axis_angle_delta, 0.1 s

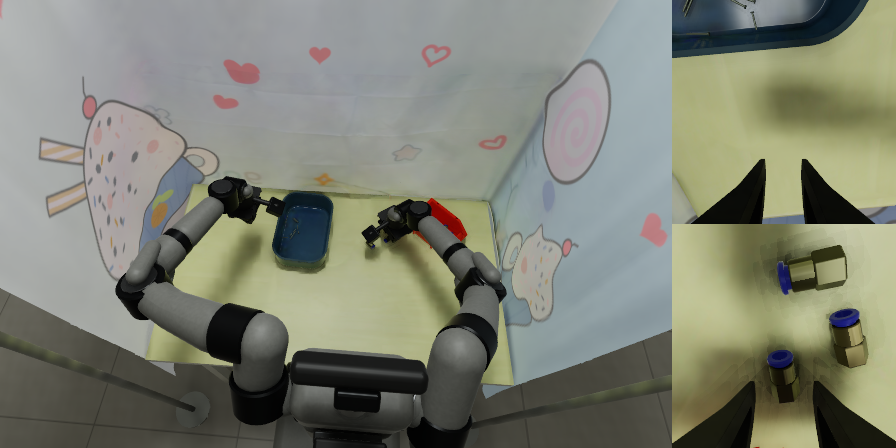R 531 -113 21, 0 0 -100, 81 59 0, 36. L 478 309 153, 1 0 -100, -99 13 -1, 22. Camera -100 34 1182, 49 2 -87, 8 -100 2

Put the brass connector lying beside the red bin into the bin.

right position: -0.2 -0.1 -0.9; rotation: -0.58 0.30 -0.76 0.3; gripper: 3.6
left gripper: 2.1
